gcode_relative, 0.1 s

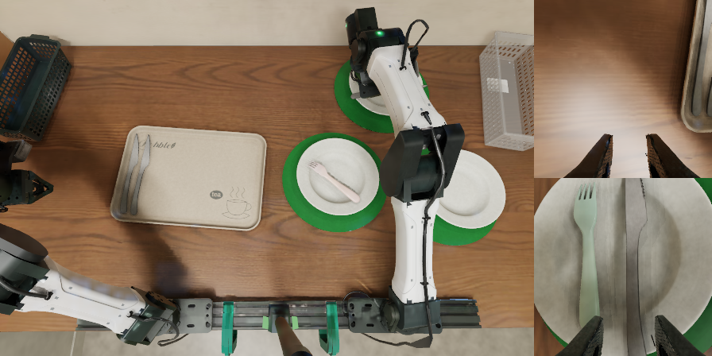R 558 -258 104, 30 -46 -83, -95 -11 -28, 32. L 267 526 121, 27 -24 -93, 0 -97 25, 23. Camera 63 34 785, 33 -1 -95, 0 -100 1

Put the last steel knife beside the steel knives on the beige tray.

T1 G91 G1 X-0.1 Y0.3 Z-0.1 A0.0 B0.0 C0.0 S32.8
T2 G91 G1 X0.0 Y0.0 Z0.0 A0.0 B0.0 C0.0 S22.4
